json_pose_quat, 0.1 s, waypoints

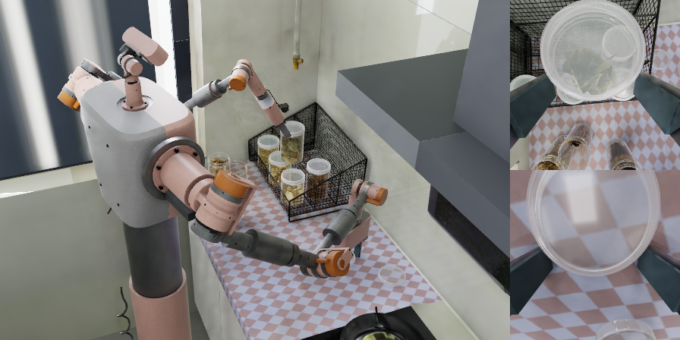R 548 -286 16, 0 0 -100, 99 17 0, 76. L 593 127 297, 46 -15 -87, -33 -94 -1, 72. Camera -549 -1267 1354, 49 67 -56, 81 -59 0
{"right": {"position": [0.548, -0.286, 0.016], "rotation": [0.001, 0.645, 0.764, 0.000], "gripper": 0.076}, "left": {"position": [0.593, 0.127, 0.297], "rotation": [0.039, 0.954, -0.164, 0.247], "gripper": 0.072}}

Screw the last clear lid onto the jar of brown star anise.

{"right": {"position": [0.547, -0.285, 0.015], "rotation": [0.003, 0.645, 0.765, -0.001], "gripper": 0.070}, "left": {"position": [0.649, 0.149, 0.294], "rotation": [0.038, 0.953, -0.173, 0.247], "gripper": 0.065}}
